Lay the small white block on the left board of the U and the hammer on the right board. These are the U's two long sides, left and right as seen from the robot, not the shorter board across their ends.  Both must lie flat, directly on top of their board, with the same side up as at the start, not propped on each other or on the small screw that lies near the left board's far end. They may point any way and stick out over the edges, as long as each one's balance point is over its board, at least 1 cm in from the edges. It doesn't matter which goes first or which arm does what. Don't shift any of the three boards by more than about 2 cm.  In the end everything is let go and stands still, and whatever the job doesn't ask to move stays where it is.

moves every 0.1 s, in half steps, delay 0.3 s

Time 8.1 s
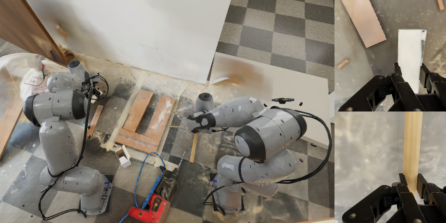C562 R547781365502599488403504522023e575631300 L368782432502600503417500556033e393651336

R511492487 L495500492494498504490
R509492491 L496498494
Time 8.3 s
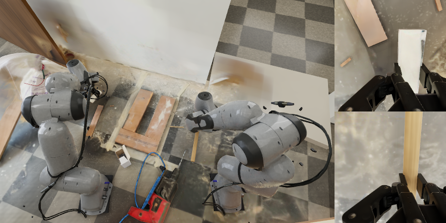C562 R548780365503599489402506521023e573630296 L368782431502600502417501556033e393650335

R510492495 L496498498
R508494499
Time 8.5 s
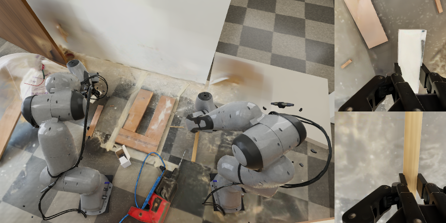C562 R548780364503599488402506521023e573630295 L367782430501600501417500556033e393650335

R506496501 L498498504
L498498504
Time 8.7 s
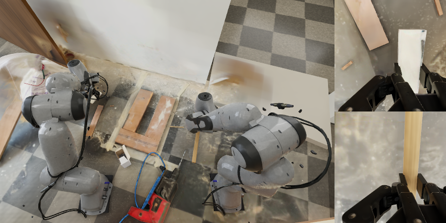C562 R548779363504599489402507520023e572630293 L367782429500600500416500555033e393650335

L500498504
L500500504
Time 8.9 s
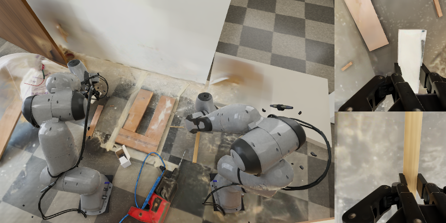C562 R549779363505599489402507520023e571630293 L367782429500600500416500555033e394650335

R496502500
R496502500
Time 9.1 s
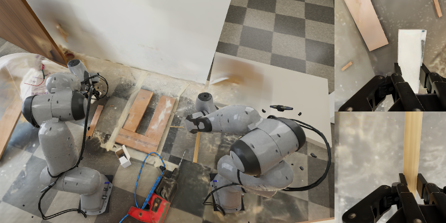C562 R549779363505599489402507520023e571630292 L367781429500600500416500555033e394650335

R494502501
R496502500
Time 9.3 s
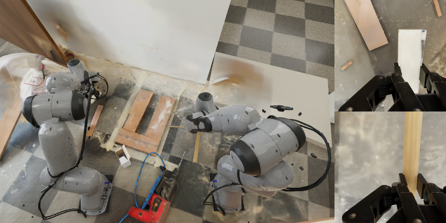C562 R549779363505599489402507520023e571630292 L367781430500600500416500555033e394650335

R496502500
R496502500
R479484510498498502490 L523494492
R464466519498496502490 L547488482
R441456533498492502490 L574482472
R424452545500490500490 L589478460
R414454550500488500490 L596474452
R437470538500494500490 L567478458
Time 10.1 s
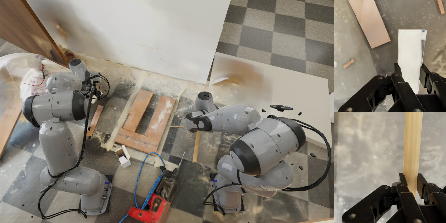C562 R546776365505599488402507518023e571630292 L371781429500600499416500555033e395649334

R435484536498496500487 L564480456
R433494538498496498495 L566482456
